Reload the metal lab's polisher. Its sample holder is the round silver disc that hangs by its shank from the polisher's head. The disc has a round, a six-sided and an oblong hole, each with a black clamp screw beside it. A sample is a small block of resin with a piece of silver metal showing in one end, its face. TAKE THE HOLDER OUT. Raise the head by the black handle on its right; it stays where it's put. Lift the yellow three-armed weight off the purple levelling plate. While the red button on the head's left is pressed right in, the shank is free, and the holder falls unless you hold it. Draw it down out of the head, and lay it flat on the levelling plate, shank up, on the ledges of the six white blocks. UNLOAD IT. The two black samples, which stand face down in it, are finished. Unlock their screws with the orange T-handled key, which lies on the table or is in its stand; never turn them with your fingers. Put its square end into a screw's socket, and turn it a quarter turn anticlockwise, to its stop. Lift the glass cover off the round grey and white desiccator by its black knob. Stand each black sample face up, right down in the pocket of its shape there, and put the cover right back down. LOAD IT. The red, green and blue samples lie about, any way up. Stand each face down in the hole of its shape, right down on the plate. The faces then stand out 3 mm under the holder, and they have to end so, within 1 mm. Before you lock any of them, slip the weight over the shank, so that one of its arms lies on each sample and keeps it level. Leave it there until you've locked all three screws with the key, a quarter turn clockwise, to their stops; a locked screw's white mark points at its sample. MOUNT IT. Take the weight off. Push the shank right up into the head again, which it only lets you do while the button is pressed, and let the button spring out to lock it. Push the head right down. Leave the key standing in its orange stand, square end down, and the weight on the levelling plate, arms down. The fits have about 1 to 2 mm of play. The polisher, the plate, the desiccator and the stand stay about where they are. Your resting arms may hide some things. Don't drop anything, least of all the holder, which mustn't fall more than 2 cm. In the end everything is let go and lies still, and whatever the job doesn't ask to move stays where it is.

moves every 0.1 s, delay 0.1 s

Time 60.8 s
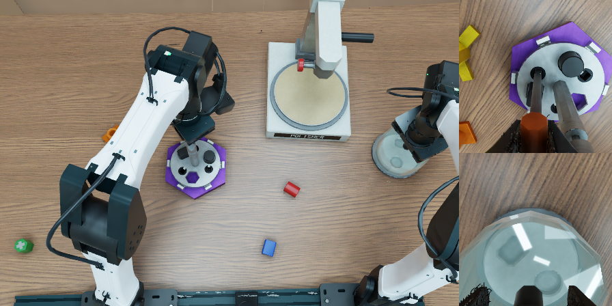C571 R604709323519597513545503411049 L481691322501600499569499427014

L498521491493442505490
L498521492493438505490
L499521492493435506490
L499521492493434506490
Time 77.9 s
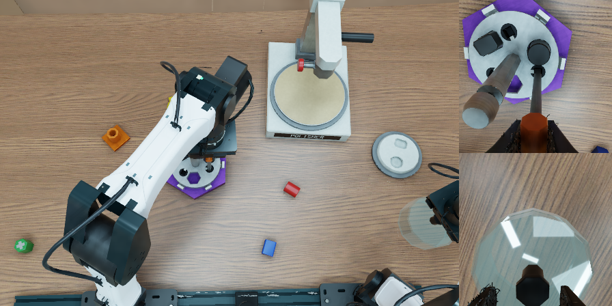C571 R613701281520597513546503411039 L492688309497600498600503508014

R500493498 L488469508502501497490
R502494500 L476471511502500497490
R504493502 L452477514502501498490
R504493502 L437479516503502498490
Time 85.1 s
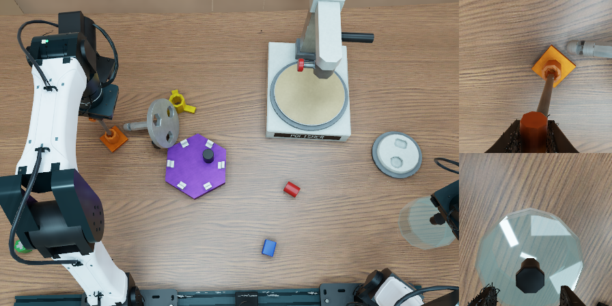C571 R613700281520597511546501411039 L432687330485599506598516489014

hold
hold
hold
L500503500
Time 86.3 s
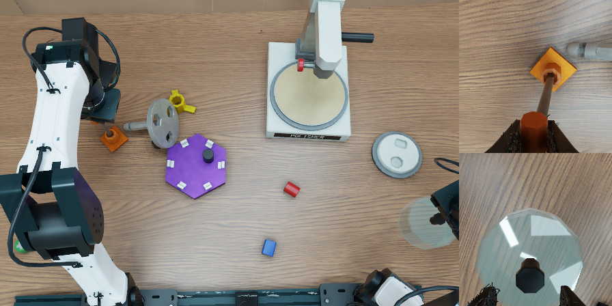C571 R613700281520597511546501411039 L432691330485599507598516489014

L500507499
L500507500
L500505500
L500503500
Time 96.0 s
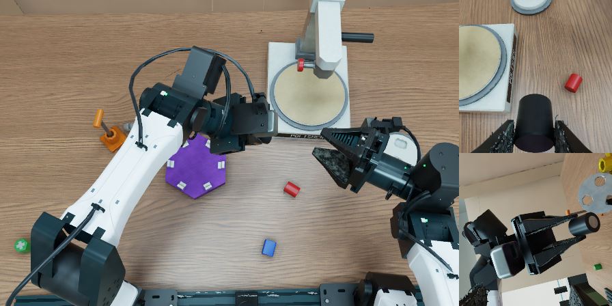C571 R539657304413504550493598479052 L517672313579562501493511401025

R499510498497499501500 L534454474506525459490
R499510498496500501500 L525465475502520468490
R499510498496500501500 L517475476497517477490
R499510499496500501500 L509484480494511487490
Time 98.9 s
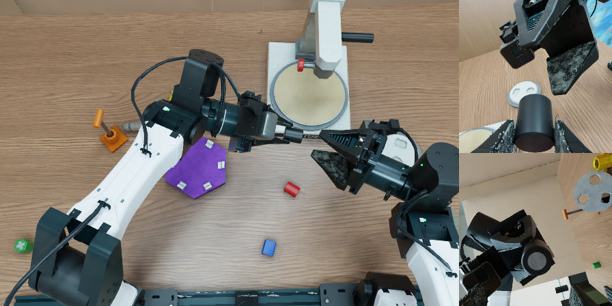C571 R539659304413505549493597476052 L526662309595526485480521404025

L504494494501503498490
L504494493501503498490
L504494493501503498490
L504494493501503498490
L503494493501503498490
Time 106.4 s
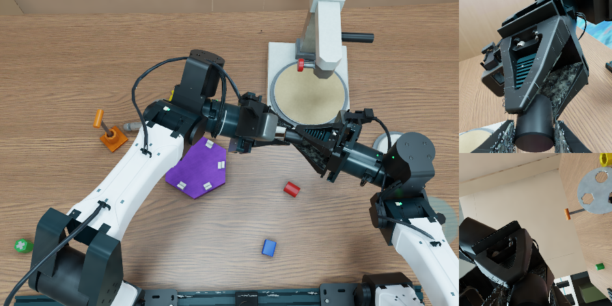C571 R530662310411504546492597476025 L526662309595526485479522405027

L500500500500500500517
R500497501 L499510498497499502500
R500496501 L498514498496498503500
R500496501 L498514499496498503500
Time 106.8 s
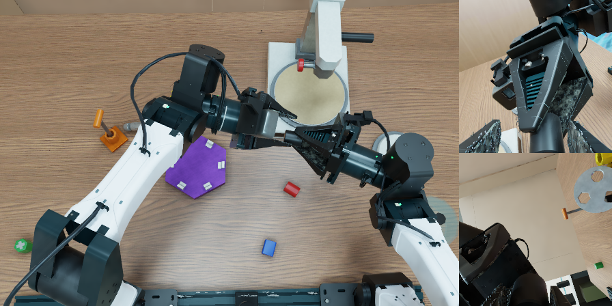C571 R530663309411505546492596474025 L527658309596523484478526406044

R500496501 L498515498496498504500
R500496501 L498516498496498504500
R500496501 L490515505497497504500
R500496501 L482515512498496504500
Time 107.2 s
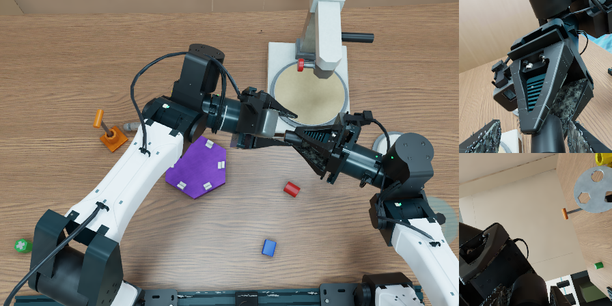C571 R530663309411505546492596474025 L527658309596523483478525406044

R504497499 L468513515497495505500
R507497498 L458513516495493506500
R519503497500500493490 L451520517490488508500
R531509496498500487490 L448525518485483511500
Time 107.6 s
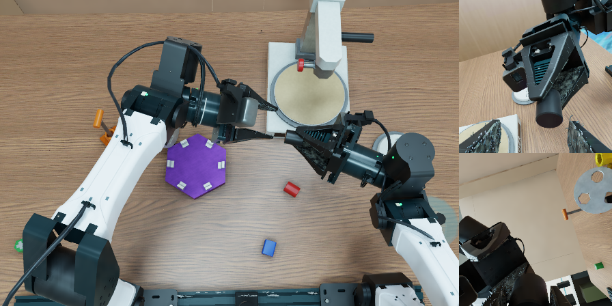C571 R532667309412510547493594466025 L515656313596525489485517403044

R545509501503499475490 L445533520477476514500
R552505506511496466490 L443536522472470518500
R559510514517492456490 L442540522466466520500
R566523520516490449490 L440545521461463521500
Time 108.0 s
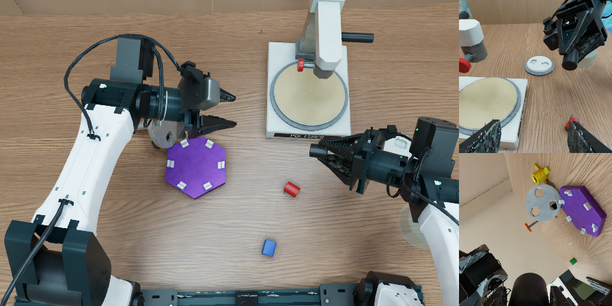C571 R547675307419541542512582444025 L497660320593535507510493401044

R573533522512490444490 L439548522459462522500
R577539521505492443490 L437547523459461522500
R579542517498495443490 L436550524458461522500
R582543514492498444490 L434557524456460522500
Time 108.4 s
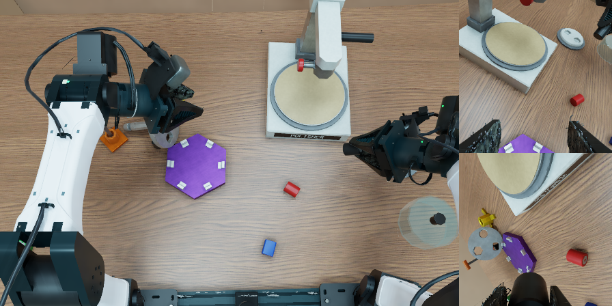C571 R568687313448576538556565448025 L480665326580555524548465419044

R582542511489500446490 L433561523455460522500
R583540511488502447490 L432559521455460522500
R572537509490502454490 L438558518459463521500
R560534506491502462490 L444560515463466520500
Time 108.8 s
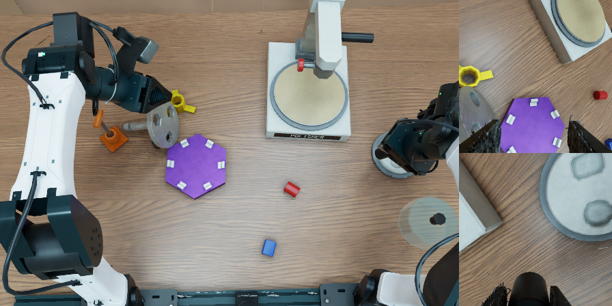C571 R590702317491596528578524442025 L464673336561576525578451461044

R539531501493501474490 L462561508470475516500
R522533495493500484490 L475561503476481513500
R511527493495500491490 L487554496482488510500
R506519495497499495490 L493547493486493508500
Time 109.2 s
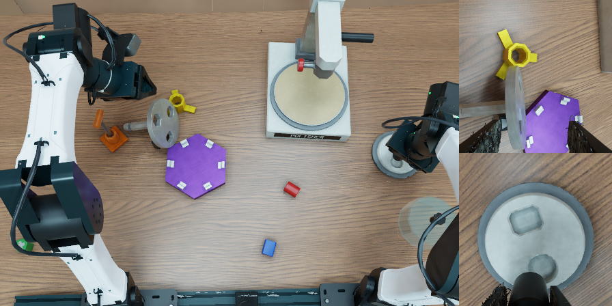C571 R600712318511596524580506440025 L456683342548585523588454486044

R503511496498499497490 L496541487486496506500
R502507497498499498490 L497539483486498506500
R501505498 L496537484487499505500
R501504498 L495537484487500505500
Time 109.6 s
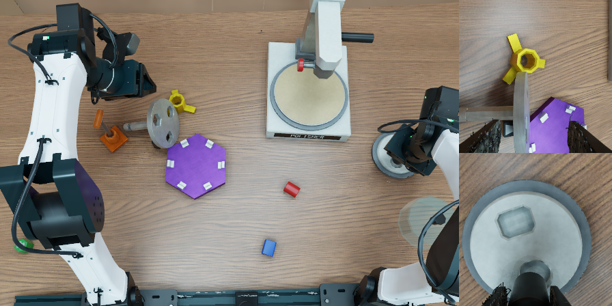C571 R600714317512596523580504440025 L457684342547585523588454490044

R501504498 L495536484488500505500
R501504499 L495535485488500505500
R501504499 L495535484488500505500
R501504498 L495535484488500505500
R501503499 L495535484487500505500
R501503499 L495535484488500505500
R501503499 L495535485488500505500
R501503499 L495535485488500505500
R501503499 L496535484488500505500
R501503499 L495535485488500505500
R500502499 L495535484488500505500
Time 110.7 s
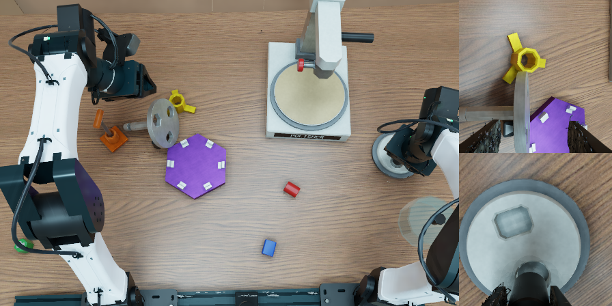C571 R600714317513597523580503440025 L457684342547585523588454490044

R500502499 L495535484488500505500
L495534484488500505500
R499502499 L495534485488500505500
L495534485488500505500
L495534485488500505500
L495534485488500505500
L495534485488500505500
L496530486489500505500
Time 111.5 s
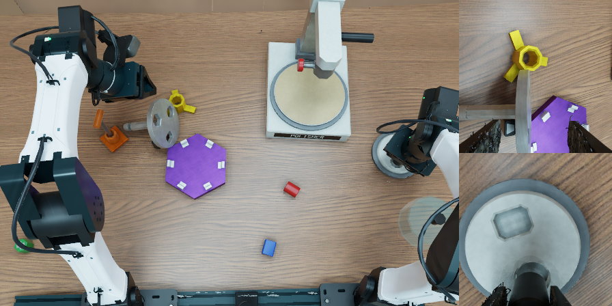C571 R600714317513597522580503441025 L456688341546587520589455492044

L498520490492500504500
L499508495497500502500
L499503496
L499503496
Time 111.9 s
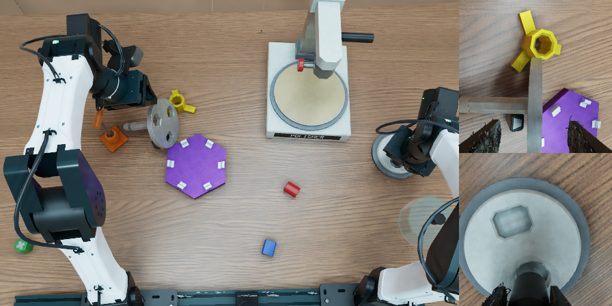C571 R600715317513597522581502441025 L456692339543589515590457494044

L499502497
L499501498
L499501498
R502502501 L499501498
R503504502501500499490 L499501498
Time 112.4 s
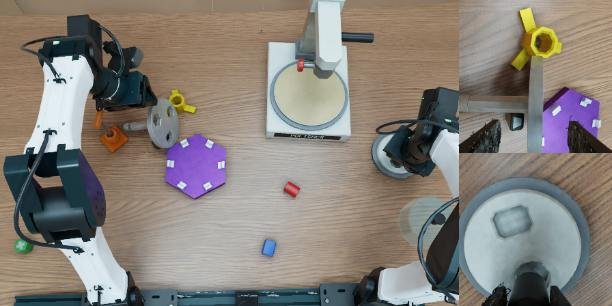C571 R600715317513597522581502441025 L456693339544589515590457494044

R503503501 L499501498
R502501499 L499501498
R502500499 L499500498
R502500499
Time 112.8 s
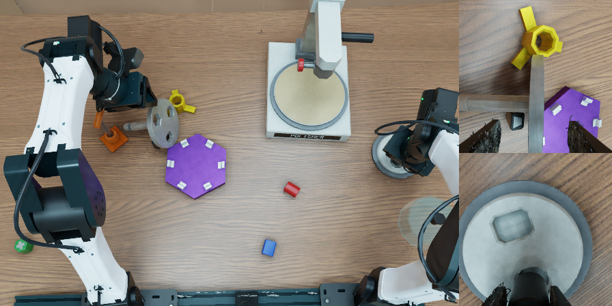C571 R601716317514596523581502441025 L456693339543589514590457495044

hold
hold
R502499500
R502499500
R502499500
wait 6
L500498500
hold
L500498501
L500498501
L500497501
L500497501
L500497501
L500497501
L500497501
L500498501
R501501500 L500497501
R502502500 L500498501
R502502500 L500498501
R502502500 L500498501
R502502499 L500498501
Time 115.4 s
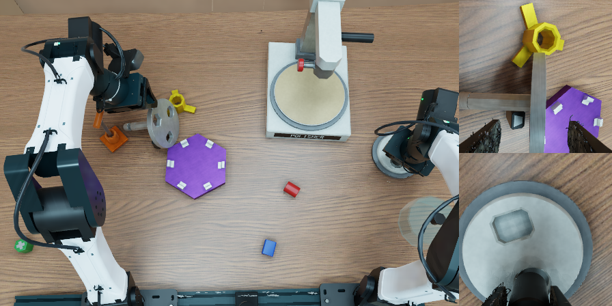C571 R601716317514596523581502442025 L456693338543589513590457495044

R502502499 L500498501
R501503499 L500498501
R500502499 L500498501
R500503499 L500498501
R500502499 L500498501
R500502499 L500498501
R500502499
R500502499
R500502499
R500502499
R500502499
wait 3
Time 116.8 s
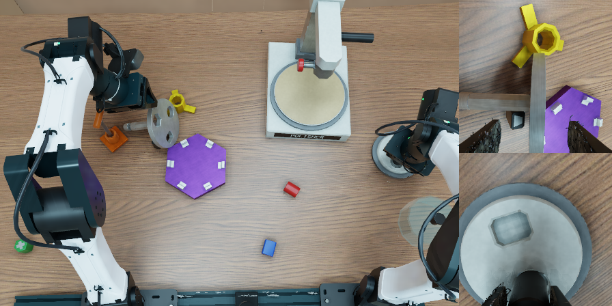C571 R601716317514596523581502442025 L456693339543589514590457495044

hold
hold
R499501498
R499501498
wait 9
R500502500
R500505499
R499507498
R499508497
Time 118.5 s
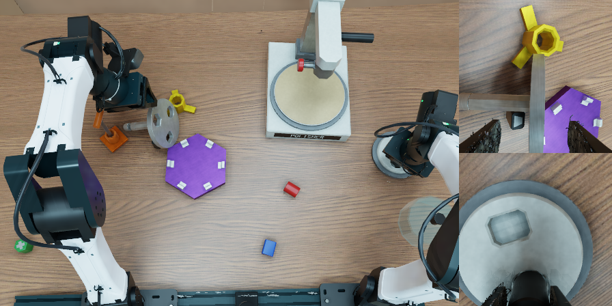C571 R601718317514596524581502442025 L456693339543589514590457495044

R499506497
R500503499
R500502499
R500502499
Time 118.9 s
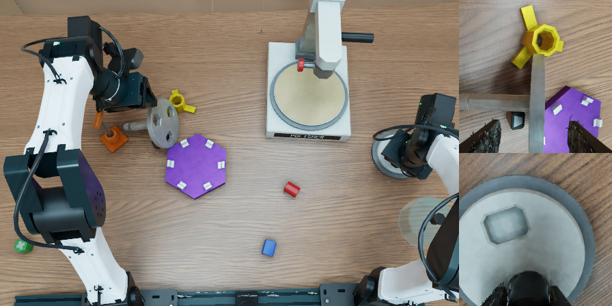C571 R601719317514596524581502441025 L456693339543589514590457495044

R500502499
R500502499
R500502499
R500502499
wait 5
R500500499499500500518 L501502500
R500500499499500500518 L502505500
R500500499500500500515 L505511501
L509517499499500499500
R497484505503500499500 L510522496497500498500
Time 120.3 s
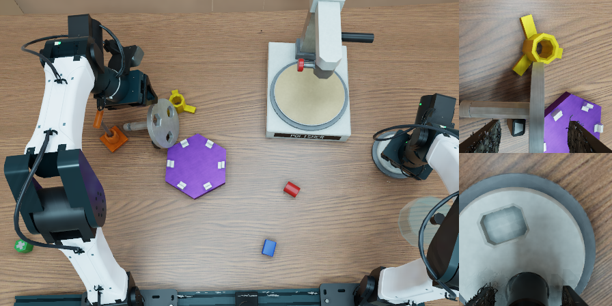C571 R601720316514596523581502441041 L457693341543589518590458493044

R495468512507500499500 L510525493496500497500
R494455510507500498500 L508523493496500497500
R495444511509500498500 L509522491495500497500
R497457507507500498500 L508518491495500497500
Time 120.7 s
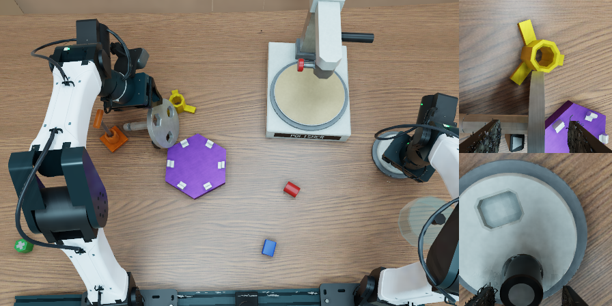C571 R600713314513597521581502441041 L458697342543588519590458493044

R499475500503500499500 L508517491495500497500
R499486500 L506515492495500497500
R500487503 L505513491495501497500
R500486506504500499500 L505513491495501497500
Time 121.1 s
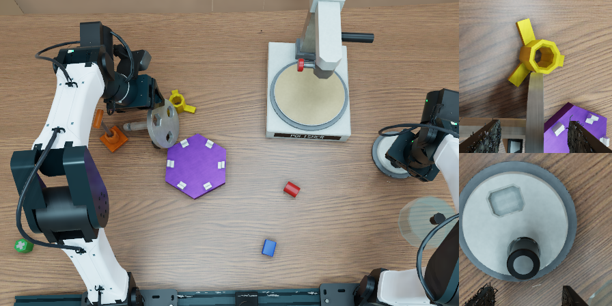C571 R599710313513597520581501441041 L459698342543588519590458493044

R500486506504500499500 L505513492495501497500
R499486507504500499500 L505513492495501497500
R499486507504500498500 L505513492495501497500
R499486507504500498500 L505513492495501497500
R500486506504500499500 L505513492495501497500
R501486506504500499500 L505513492495501498500
R500486506504500499500 L503511493496501498500
R499486507504500498500 L502509495497501499500
